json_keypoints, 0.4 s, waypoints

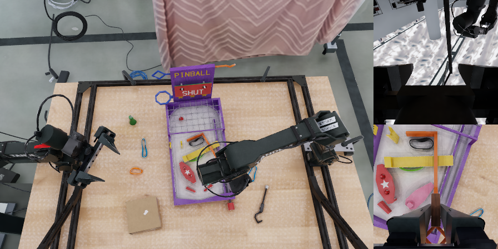R -42 -88 113, 30 8 -95, 38 -92 4, 14. L -84 249 264, -49 -82 29, 87 -47 15, 80. Camera -312 22 997, 43 1 -90, -2 -100 -2
{"right": {"points": [-78.9, -97.4, 227.2, -48.9, -71.9, 112.6, -36.0, -103.1, 114.0]}, "left": {"points": [-25.5, 347.7, 228.7, -40.9, 225.8, 271.2, -127.8, 272.4, 256.0]}}

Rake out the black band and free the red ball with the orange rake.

{"right": {"points": [-100.2, -111.3, 196.9, -47.8, -83.1, 92.3, -40.4, -101.6, 92.9]}, "left": {"points": [-25.5, 347.6, 228.6, -40.9, 225.8, 271.2, -127.8, 272.3, 255.9]}}
